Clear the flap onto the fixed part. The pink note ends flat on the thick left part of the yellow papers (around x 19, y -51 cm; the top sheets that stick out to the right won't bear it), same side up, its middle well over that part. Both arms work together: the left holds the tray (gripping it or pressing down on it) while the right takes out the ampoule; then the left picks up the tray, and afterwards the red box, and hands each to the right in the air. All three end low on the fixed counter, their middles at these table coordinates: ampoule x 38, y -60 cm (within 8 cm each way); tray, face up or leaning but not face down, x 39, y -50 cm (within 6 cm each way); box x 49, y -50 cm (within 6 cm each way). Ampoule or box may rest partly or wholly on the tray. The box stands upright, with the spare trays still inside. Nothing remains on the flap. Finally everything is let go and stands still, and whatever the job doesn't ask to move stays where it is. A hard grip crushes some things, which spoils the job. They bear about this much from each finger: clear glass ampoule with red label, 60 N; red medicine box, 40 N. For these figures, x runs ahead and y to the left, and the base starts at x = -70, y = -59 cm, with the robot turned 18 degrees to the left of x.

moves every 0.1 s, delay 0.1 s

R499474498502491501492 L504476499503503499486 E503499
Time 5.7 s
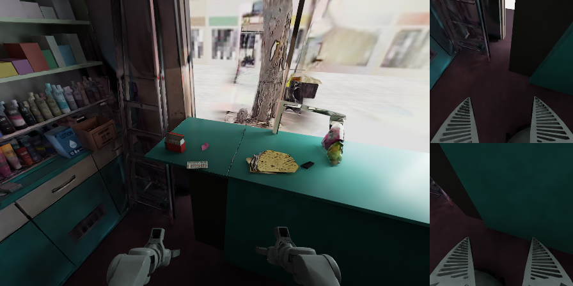C533 R562714351499584554600502498120e554610230 L442717348496586552600505499119e435609229 E500533

R497449496504483502492 L508452497507506498486
R500438493504479501487 L510442493508508498479
R499438491504479501492 L510443490507509498486
R500437492504479501487 L510443491507509497479
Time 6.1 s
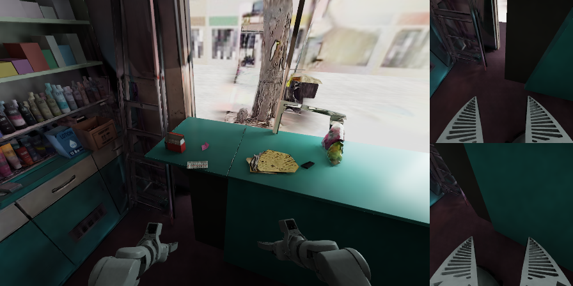C533 R560691349481581556597506524101e569609225 L445695348504579561599503490088e430606220 E500533

R501438492504479501492 L508443491507508498487
R500438493505478500488 L509443491508508498479
R500438493505478500492 L509442492508508498486
R498437493505478501487 L509442493508508498479
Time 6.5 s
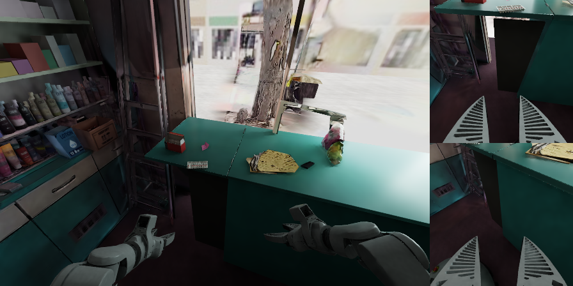C533 R560666347463576553585506552083e591603224 L448671346514571569598501479058e424601210 E500533

R497437494505478501492 L510443493507508497487
R496437493505478501488 L511443492507508497479
R496438494505478501492 L511443493508508498486
R496438494505478501487 L511442493508509498479
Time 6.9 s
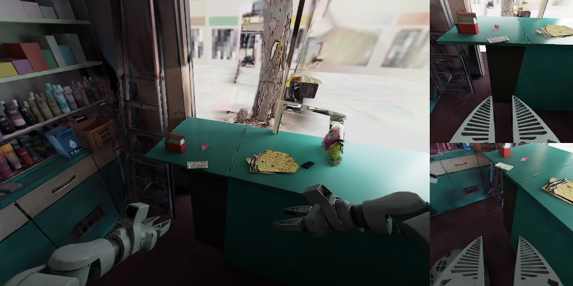C533 R559640344446572544566504575065e608594229 L452647344524562574595500469028e418595204 E500533

R498437495505479501492 L511441494508509498487
R500462498503488500500 L512441494508508498479
R501487501501496500500e515483504 L512442494508508498486
Re510488499 L507466496504505498500
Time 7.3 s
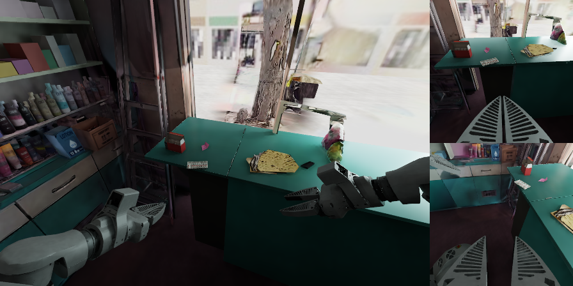C533 R557624343437569536551502586056e617587235 L456623343535552578591502458000e415592200 E500533

R503502500 L503490498
hold
hold
hold
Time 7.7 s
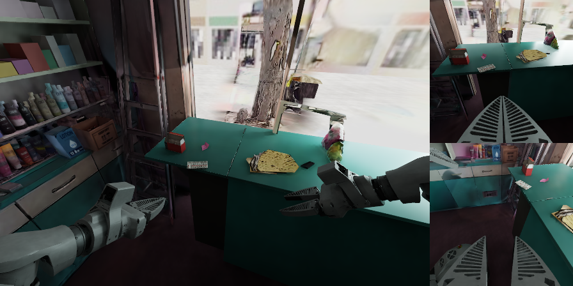C533 R558625343437569536551501586056e618584235 L457620343537552577590501456000e414591200 E500533

B505502500
B509505499
B513507498
B517509497
B519510498
B519511497
B520511497
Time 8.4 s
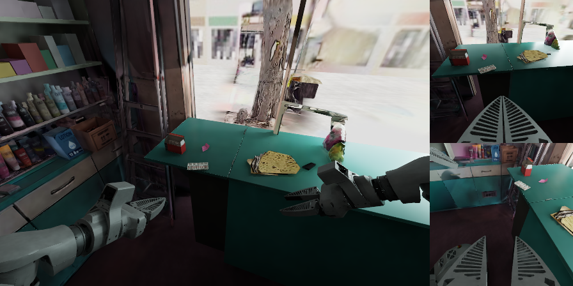C533 R556622343438569536551501586056e615582234 L454618344537552577590501456000e411588201 E500533

B520511497
B520511497
B520511497
B520511496
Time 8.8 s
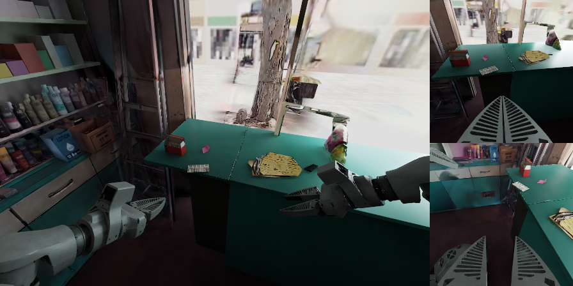C533 R558620343437569536551501586056e618580235 L457616343537552577590501456000e414587201 E500533

B519511496
B519511497
B519511497
B520511497
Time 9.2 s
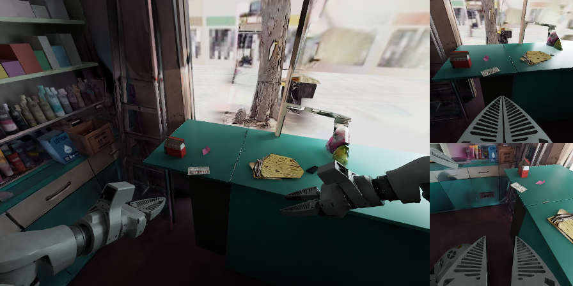C533 R556624345437569536551501586056e616584236 L455620345537552577590501456000e412590202 E500533

B520511497
B520511496
B520511497
B520511497
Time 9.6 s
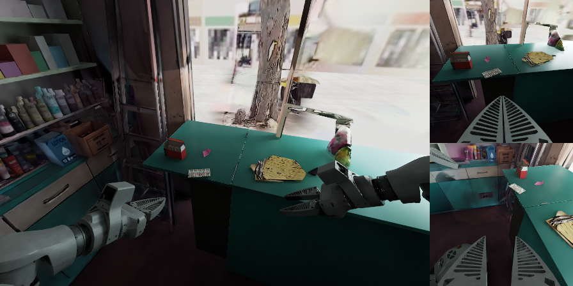C533 R556622345437569535550501587056e617581237 L454618344536552578590501457000e413588201 E500533

B520511497
B520511496
B519511496
B519511497
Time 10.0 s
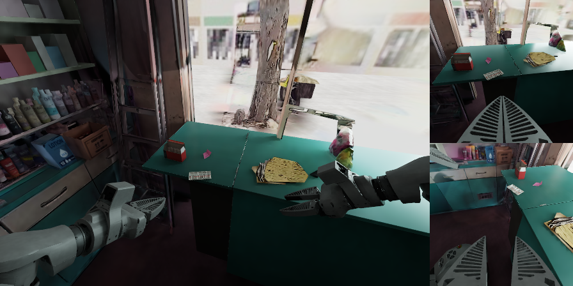C533 R559625345437569536551501586056e620585236 L458621345537552577590501456000e415591202 E500533

B519511497
B520511497
B520511497
B520511497
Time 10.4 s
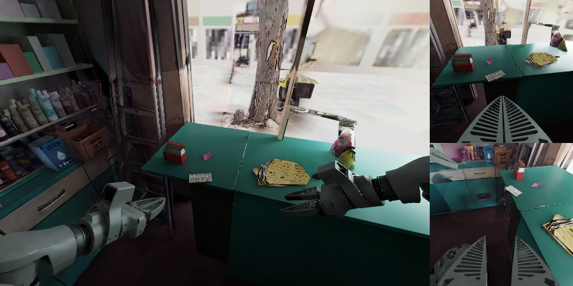C533 R559624343438569536551501586056e618584235 L457620344537552577590501456000e414591201 E500533

B520511497
B520511496
B520511496
B520511497
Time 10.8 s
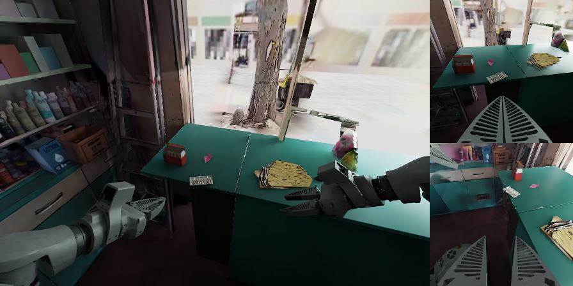C533 R560624344438569536551501586056e620583235 L459619344537552577590501456000e415590202 E500533

B520511497
B519511497
B519511497
B519511496
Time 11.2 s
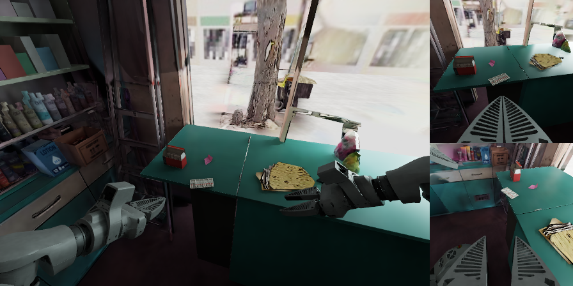C533 R560623345438569536551501586056e620583236 L458619345537552577590501456000e415590203 E500533

B519511496
B520511496
B520511497
B520511497
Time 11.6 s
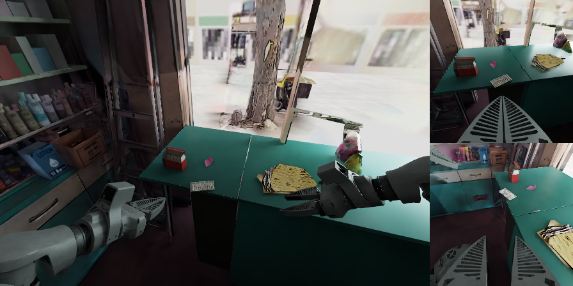C533 R555622344438569536551501586056e614582236 L453618345537552577590501456000e410589203 E500533

B520511497
B520511497
B520511497
B519511497
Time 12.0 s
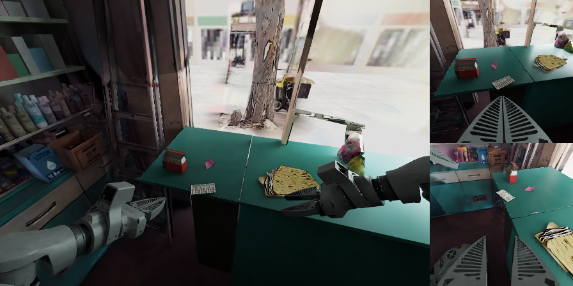C533 R561623345437569536551501586056e621582237 L459618345537552577590501456000e417589203 E500533

B519511496
B519511496
B520511497
B520511497
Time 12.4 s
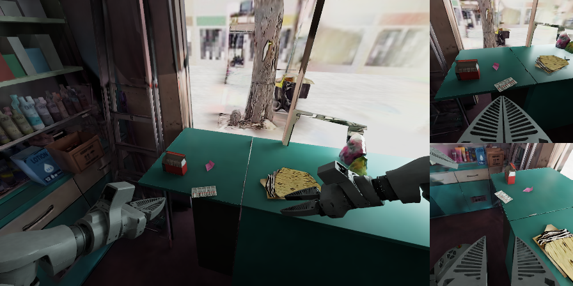C533 R556628343437569535550501586056e617587235 L454623342536552577590501457000e413594200 E500533

B520511497
B520511497
B520511497
B519511496
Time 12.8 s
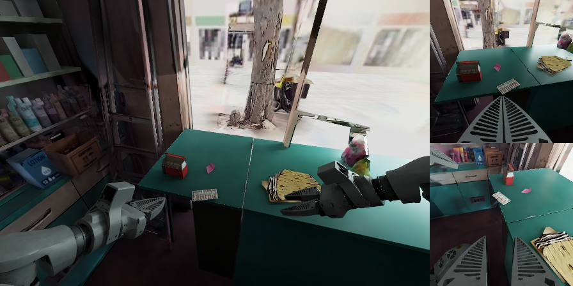C533 R560623344437569536550501586056e620582236 L458618344537552577590501457000e416589201 E500533

B519512496
B519512496
B520512497
B520511497
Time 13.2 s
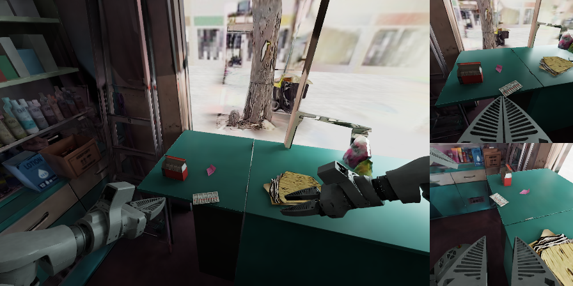C533 R557623345438569537552501585056e616582235 L456619346538552577589501455000e411589204 E500533

B520511497
B520511497
B520511497
B520511497
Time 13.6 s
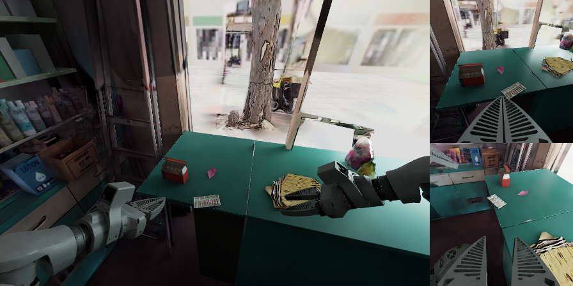C533 R559624343438569536551501586056e618583235 L457619344537552577590501456000e414590202 E500533

B519511496
B519511496
B519511497
B519511497
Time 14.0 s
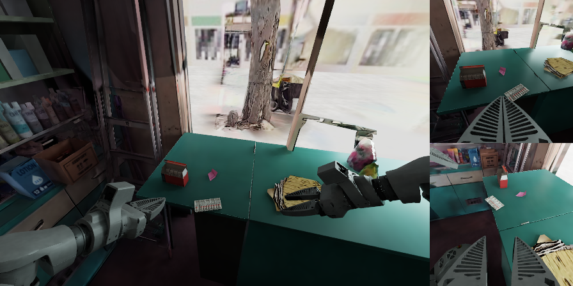C533 R558623342437569536551501586056e618583234 L456619342537552577590501456000e413590200 E500533

B520511497
B520511497
B520511497
B520511496
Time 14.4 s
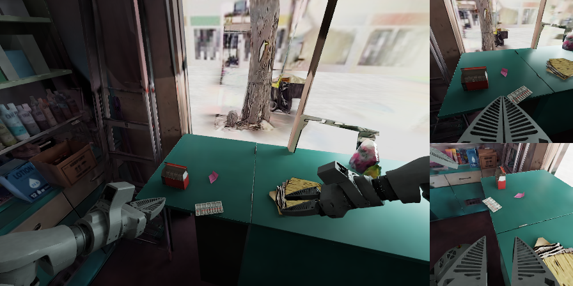C533 R561624345438569537552501585056e619584235 L459620346538552577589501455000e414591205 E500533

B520511496
B519512497
B519512497
B519512497
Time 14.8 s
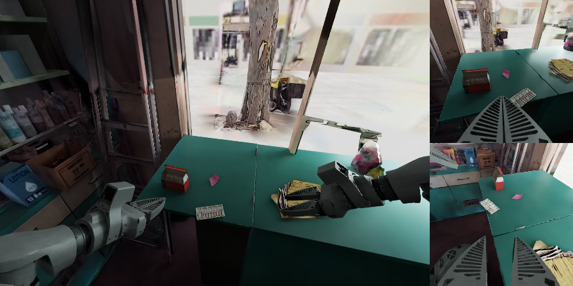C533 R556624342437569536551501586056e616583234 L454619342537552577590501456000e412590199 E500533

B520511497
B520511496
B520511496
B520511497
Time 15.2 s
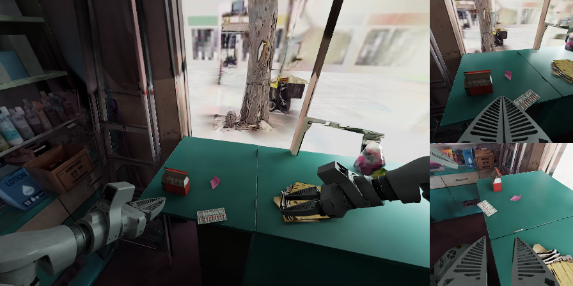C533 R559626346437569536550501586056e620586238 L458622346537552577590501456000e416593203 E500533

B519511497
B519511497
B519511497
B519511497
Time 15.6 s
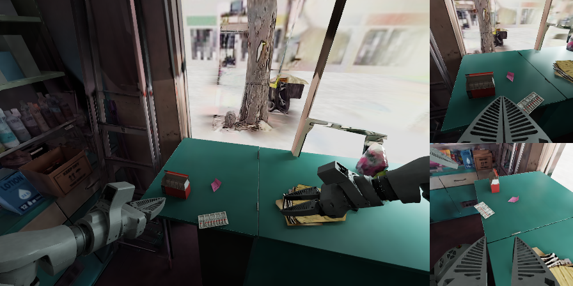C534 R560627340438569537552501585056e619586231 L458622342538552577589501455000e414593200 E500533

B520511496
B520511496
B520511497
B520511497
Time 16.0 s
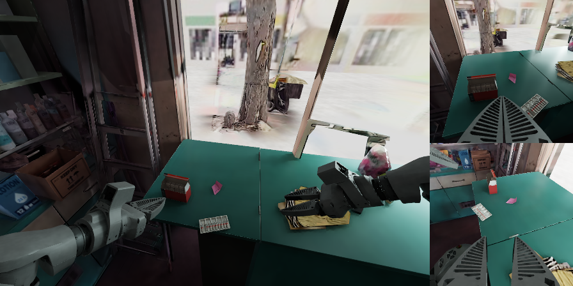C533 R558624343438569536551501586056e618584235 L456620344537552577590501456000e413591201 E500533

B519512497
B519512497
B519512496
B520511496
